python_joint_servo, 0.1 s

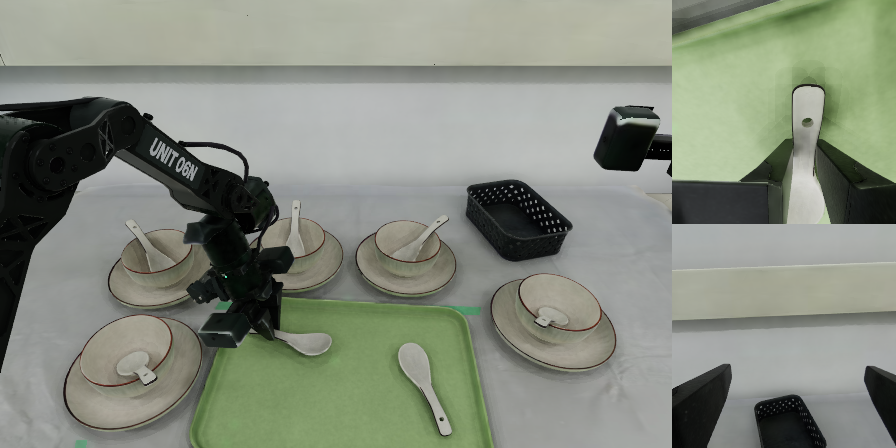R joints -1 64 31 31 3 2, 382 -329 353, 100 -3 -2, -3 -100 -4, 83. L joints -20 131 80 -39 20 -91, 352 129 23, -11 -33 -94, 95 -32 0, 14. Camera -104 24 552, 81 1 -59, 2 -100 0
right.servo_j([-0.011, 1.114, 0.549, 0.543, 0.045, 0.029])
right.gripper.move(0.083)
left.servo_j([-0.346, 2.280, 1.398, -0.688, 0.342, -1.591])
left.gripper.move(0.014)

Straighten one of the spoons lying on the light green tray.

left.servo_j([-0.351, 2.234, 1.404, -0.751, 0.329, -1.517])
left.gripper.move(0.000)
